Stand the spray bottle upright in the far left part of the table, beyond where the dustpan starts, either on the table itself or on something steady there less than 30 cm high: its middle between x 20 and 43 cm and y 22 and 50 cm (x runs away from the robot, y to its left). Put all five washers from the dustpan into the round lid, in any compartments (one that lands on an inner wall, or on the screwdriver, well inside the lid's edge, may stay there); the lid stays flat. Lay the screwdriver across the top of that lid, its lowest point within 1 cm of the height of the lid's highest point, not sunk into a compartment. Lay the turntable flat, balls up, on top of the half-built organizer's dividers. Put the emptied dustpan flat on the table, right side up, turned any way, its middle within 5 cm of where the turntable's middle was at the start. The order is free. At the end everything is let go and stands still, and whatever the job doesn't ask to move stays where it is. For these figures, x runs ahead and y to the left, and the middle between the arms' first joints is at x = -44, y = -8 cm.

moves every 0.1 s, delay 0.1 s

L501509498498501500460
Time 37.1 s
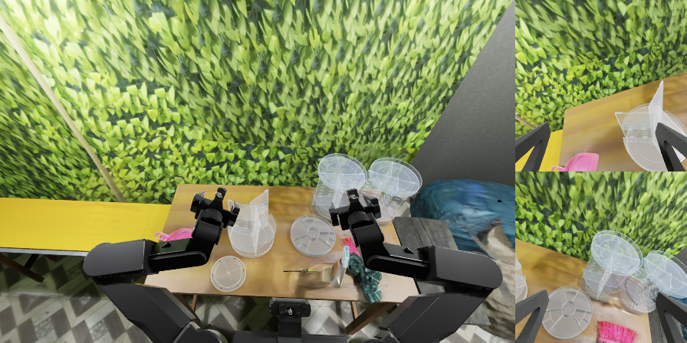C547 R573668373502535594595470509099e641660311 L465668376504534594594531484099e392663318

L502515496496502500460
L504535491491504501465
L504548488489504502486e497506497
L505563484485505503500e497509498
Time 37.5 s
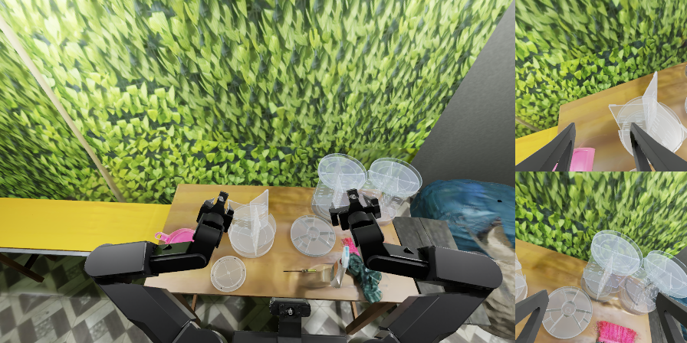C547 R573668373502535594595470509099e641660311 L466676374508540591593531479050e392665318

L506567482484507504500
L506571481483507503500
L504573480481506503500
L506570480481507503500
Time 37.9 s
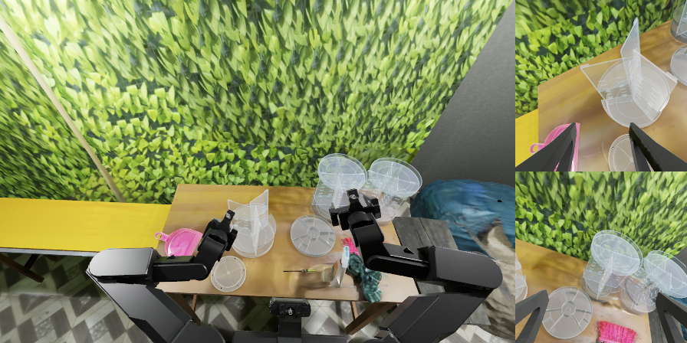C547 R573668373502535594595470509099e641660311 L469703368513559580588529464049e391672319

L504568481482506503500
L504570481482506503500
L503570481481506504500
L502570482480505504500
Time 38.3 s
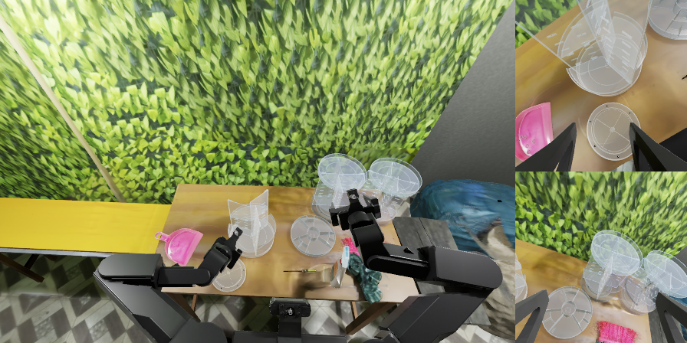C547 R573668373502535594595470509099e641660311 L473730359519577561581522446049e392683320

L504569484481506504500
L505569484480507504500
L507569483480507504500
L504560488484505504500
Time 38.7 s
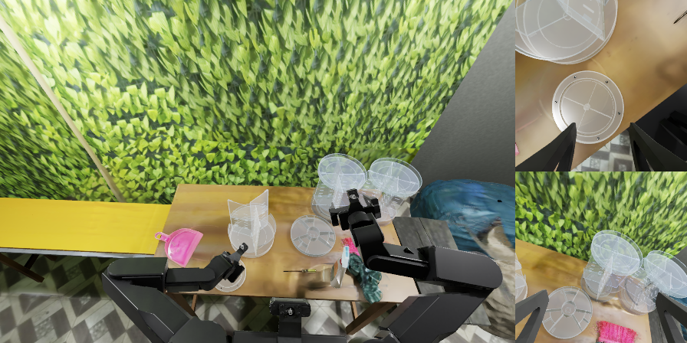C547 R573668373502535594595470509099e641660311 L474754351519590538574512434049e393690322

L504554488485504503500
L502538494490502502500
L501527496493501502500
L502513498496501501500
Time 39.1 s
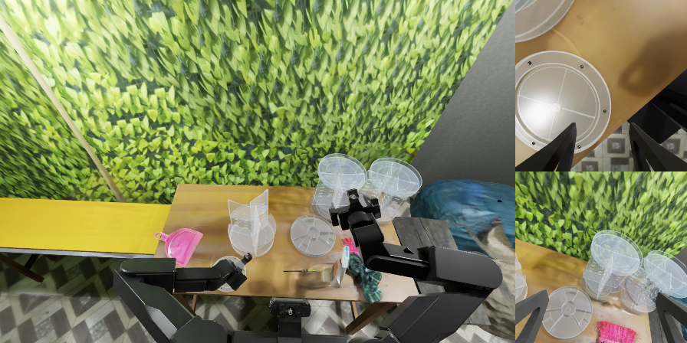C547 R573668373502535594595470509099e641660311 L475774346517597518569502428049e398698326

L502506499
L502503500
L502503500
L502503500
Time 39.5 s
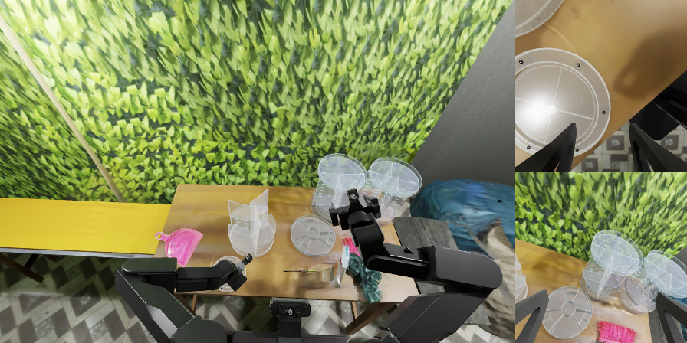C547 R573668373502535594595470509099e641660311 L475776346516597516568500427049e399699326

L502503499
L502502499
L501502499
hold
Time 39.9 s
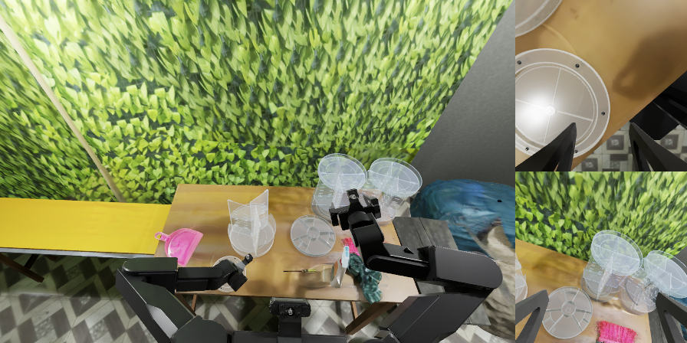C547 R573668373502535594595470509099e641660311 L476777346516597515568500427049e399699327

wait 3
L500510500
L499519499
L498525498
L497523500
L498520502
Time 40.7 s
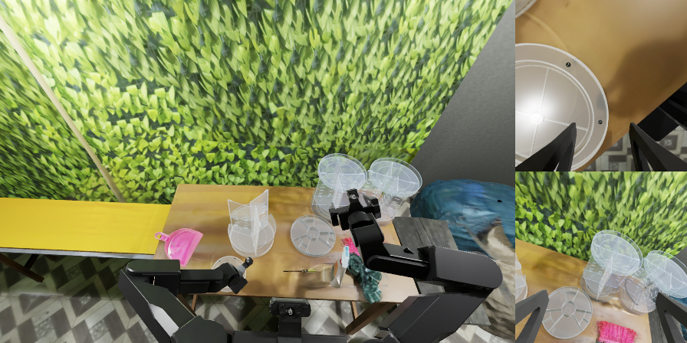C547 R573668373502535594595470509099e641660311 L476784345517598514568499427049e400703327

L498519502
L499511502
L499503501
hold
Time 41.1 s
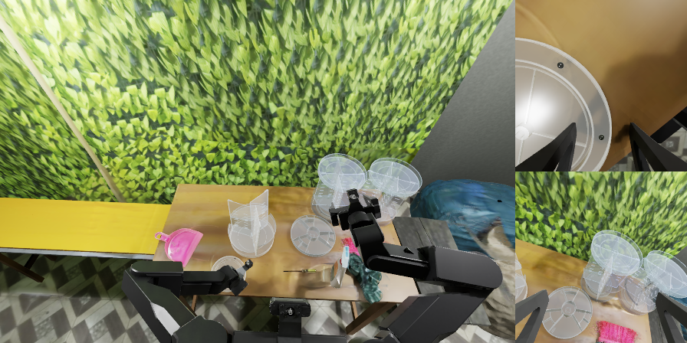C547 R573668373502535594595470509099e641660311 L476790345517598514568499427049e402706327

hold
L499500501501500501460
L499500501501500501460
L501500500500500500465
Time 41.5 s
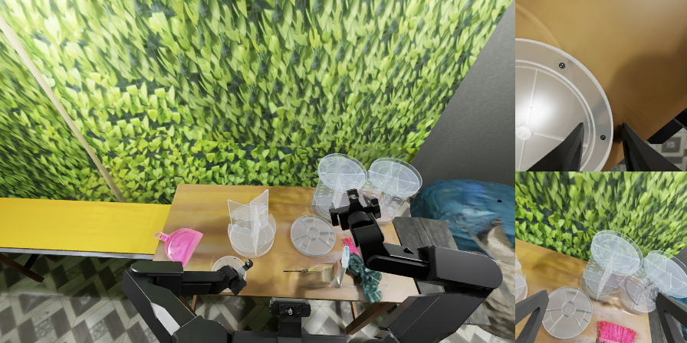C547 R573668373502535594595470509099e641660311 L476790345516598515568500427028e402706327

L500500500500500500481
L500500500500500500482
L500500500500500500482
hold
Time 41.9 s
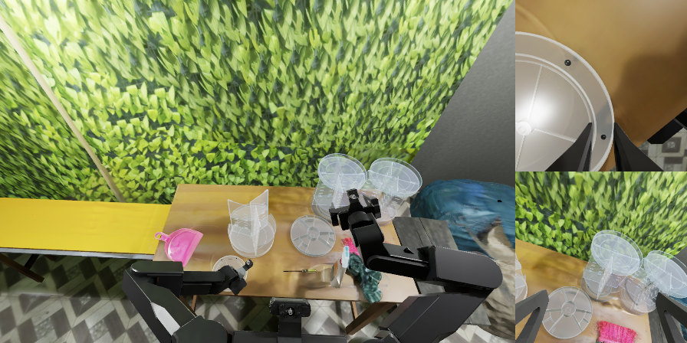C547 R573668373502535594595470509099e641660311 L476790345516598515568500427019e402706328

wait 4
L499491499
L499481498
L499466499
L498455502
L495439506504499498490
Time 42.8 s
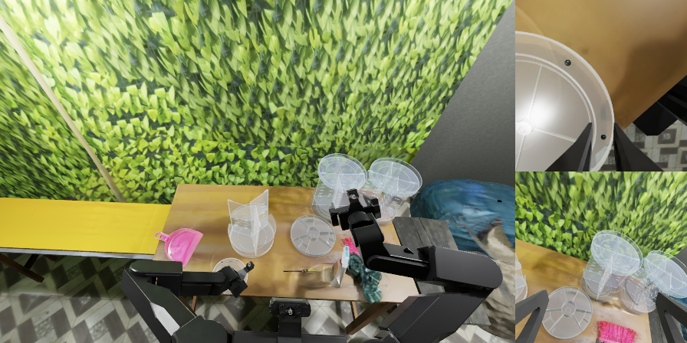C547 R573668373502535594595470509099e641660311 L476785341515598511567498426019e401704327

L495429504504499498490
L497421502505500498490
L498419501505500498490
L499419500505501498490
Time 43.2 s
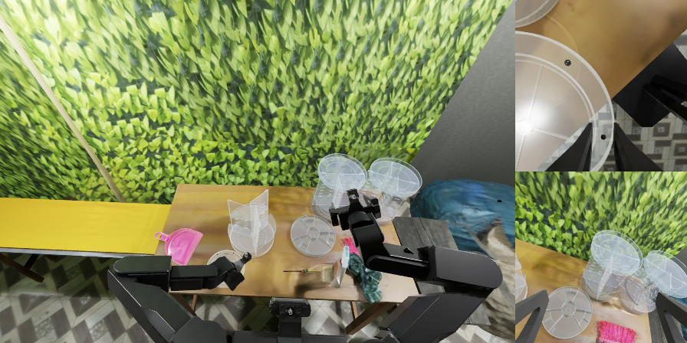C547 R573668373502535594595470509099e641660311 L474764341514598510568498427019e396693324

L497419501506501498490
L496419501507500498490
L495420501507499498490
L500428508507500498490e497454485
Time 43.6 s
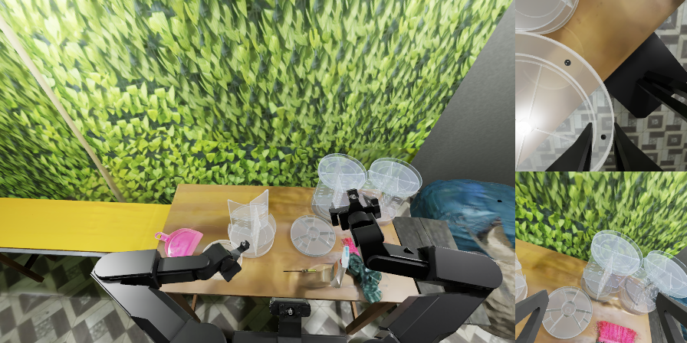C547 R573668373502535594595470509099e641660311 L473731338515599509568496426019e391676319

L504435517507499499490e503454491
L510454534506498501490
L521471546504500499490
L526484553
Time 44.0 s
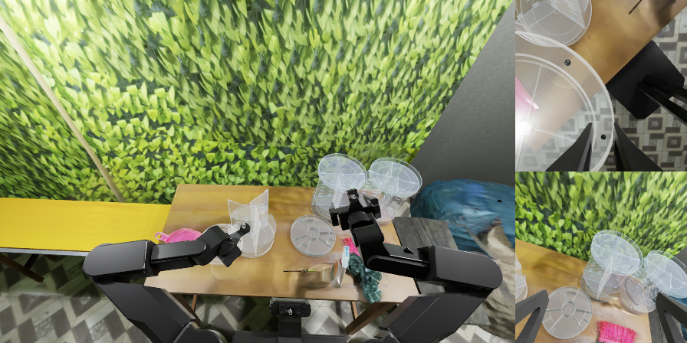C547 R573668373502535594595470509099e641660311 L476712345515598512568499426019e394662319

L525491557502497499490e531477529
L526495557501497499490e535474528
L523493558503498501490
L524492559503498500490
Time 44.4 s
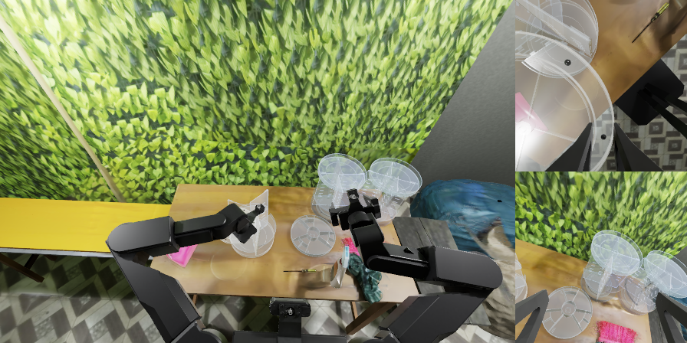C547 R573668373502535594595470509099e641660311 L488711365516598512567498426019e407657332

L524495557501497500490e538486525
L522497554501497500490e538485521
L517497551501497501490
L512494539503497499490
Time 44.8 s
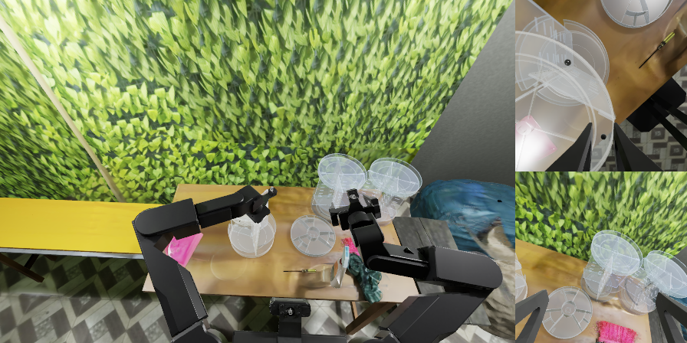C547 R573668373502535594595470509099e641660311 L498713382516598511567498425019e421654342

L507500526503497499490
L501507512e509493502
L500514505e507494502
L497513501
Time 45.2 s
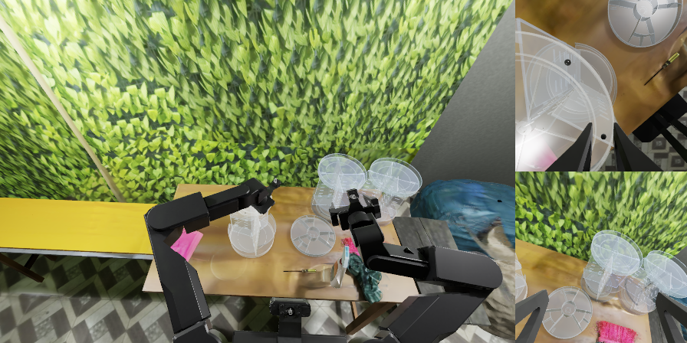C547 R573668373502535594595470509099e641660311 L503715393517598514568499427019e429654346

L500505503
L500503501
hold
hold
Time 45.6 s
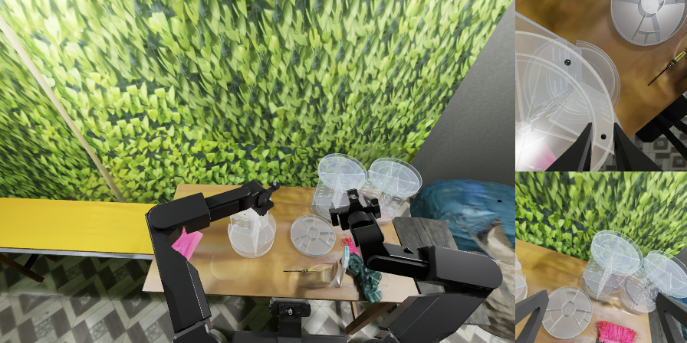C547 R573668373502535594595470509099e641660311 L502717394517597515569500427019e429654346

hold
L500501499500500500520
L500500499500500500520
L500500499500500500517
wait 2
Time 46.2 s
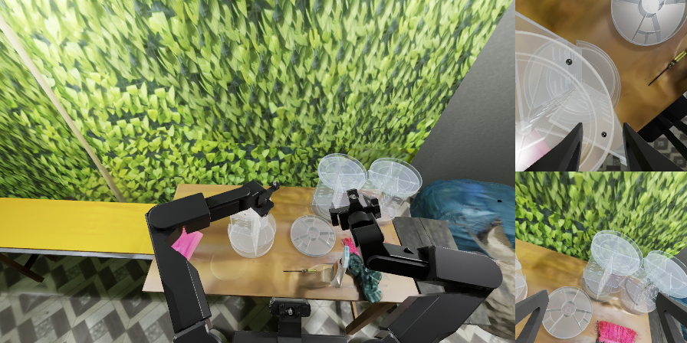C547 R573668373502535594595470509099e641660311 L502718394516597515569500427037e429654346

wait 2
L500489500
L500479500
L493470501
L486461502502501499500
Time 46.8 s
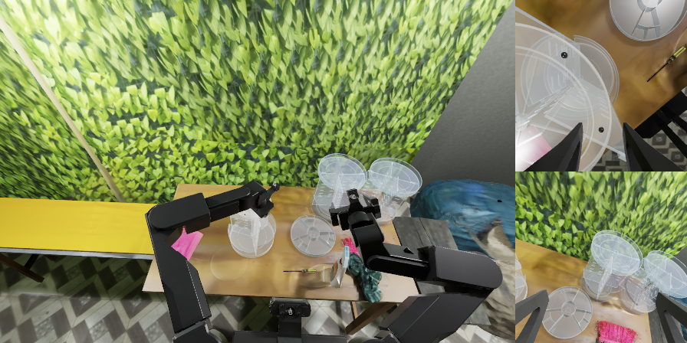C547 R573668373502535594595470509099e641660311 L502717392515598513568499427037e428653345

L466470499503501499500e474480476
L443485498502499498500e458488468
L425498492500499500500
L424502489500500500500
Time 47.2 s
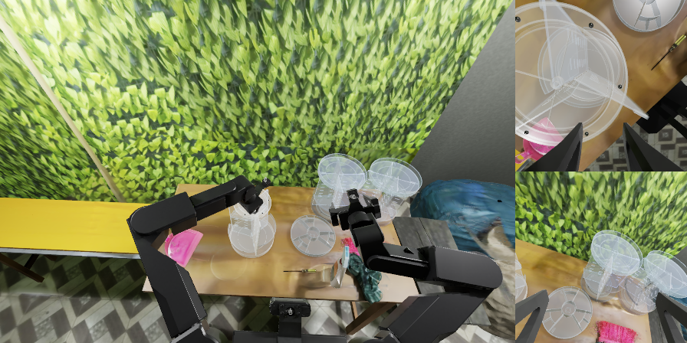C547 R573668373502535594595470509099e641660311 L488710391517598513564499423037e419649337

L426503489501502501500
L427504490501503500500
L428512491501506500500
L427519494501508501500e472510468
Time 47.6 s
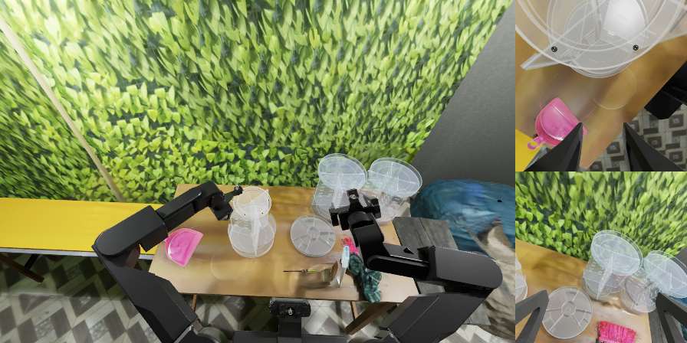C547 R573668373502535594595470509099e641660311 L464713386516598511558499418037e402653326

L429529496499510501500e480512477
L429535497499512503500
L434540499499514501500
L437547497498516502500
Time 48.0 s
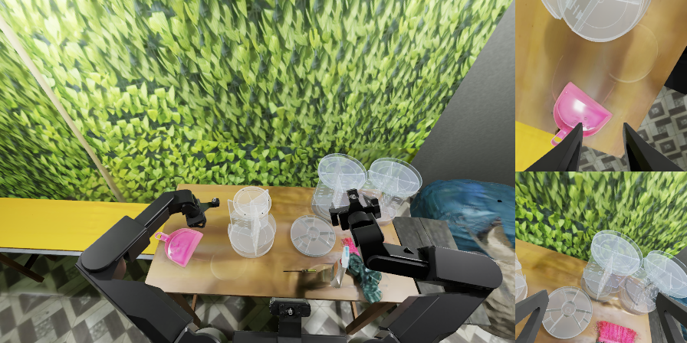C547 R573668373502535594595470509099e641660311 L436726383516599507531502405037e393659317

L440549498499518502500
L445546500500520501500
L448545501501522500500
L457545502501525497500
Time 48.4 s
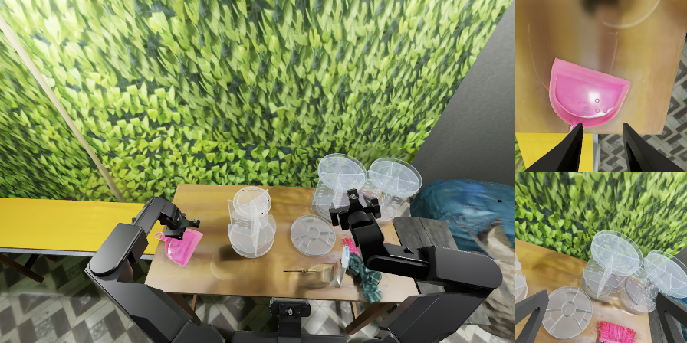C547 R573668373502535594595470509099e641660311 L411748381508600500495500400037e392671319

L462544501503536497500e505497508
L456548494502548502500e507490509
L459542482498551505500
L466531482500538504500
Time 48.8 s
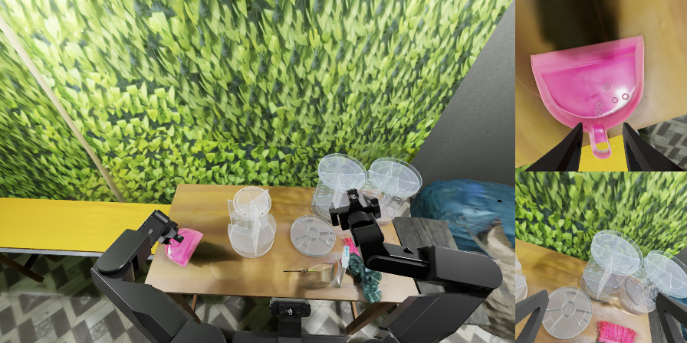C547 R573668373502535594595470509099e641660311 L398764385510599504452508413037e392677321

L468518495506530503500
L469517491504521502500
L472516489502514502500
L478509492501507501500
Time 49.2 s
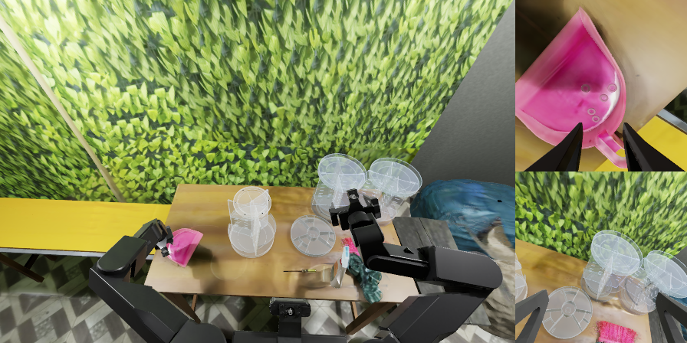C547 R573668373502535594595470509099e641660311 L390775383509600503413509452037e392679320

L483502496
L487500496e495505493
L489499496e495504493
L492498498501497500500
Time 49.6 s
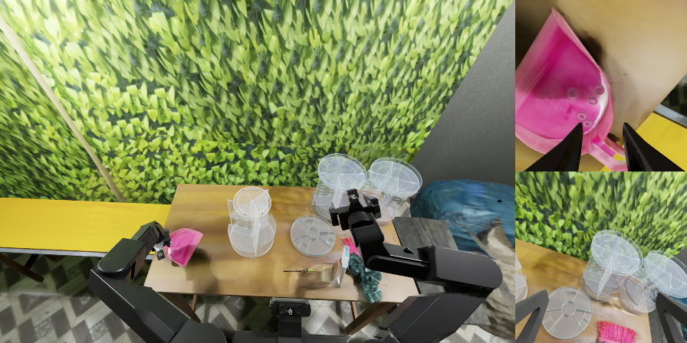C547 R573668373502535594595470509099e641660311 L387777382508600502409508459037e391680320

L491496499
L492496499
L493496500
L496497501
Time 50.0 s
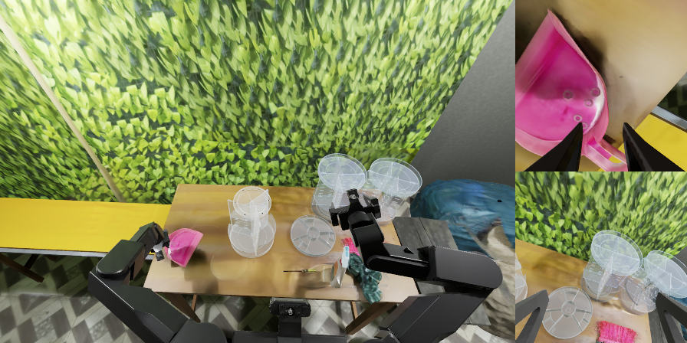C547 R573668373502535594595470509099e641660311 L386777381508600502410508457037e391681319

L499498502
hold
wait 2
L499509500
L499518499500501500500
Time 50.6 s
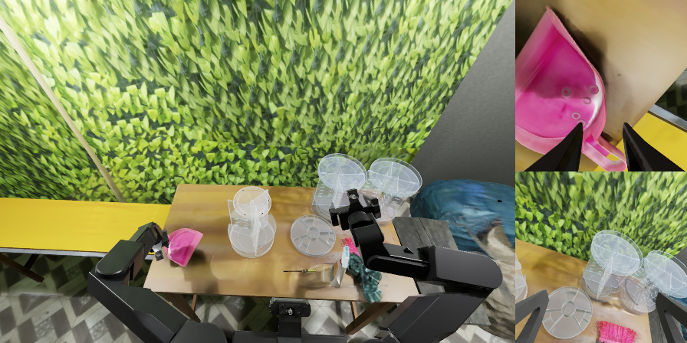C547 R573668373502535594595470509099e641660311 L385777381507600504410508456037e391681319

L502526498
L505529498
L510525503499503499500
L511522504499503499500
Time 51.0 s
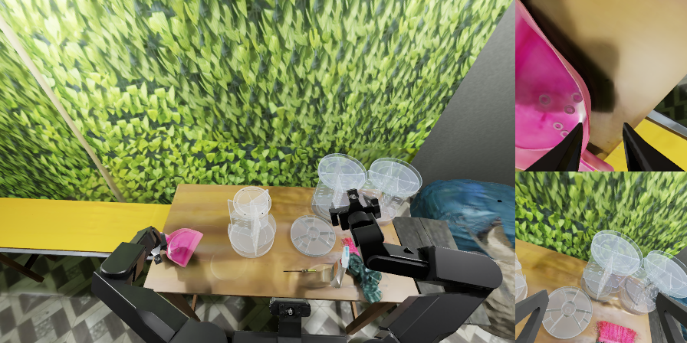C547 R573668373502535594595470509099e641660311 L382784380506600504411508456037e392685320

L508514502
L508508501
L508504503
L508504503
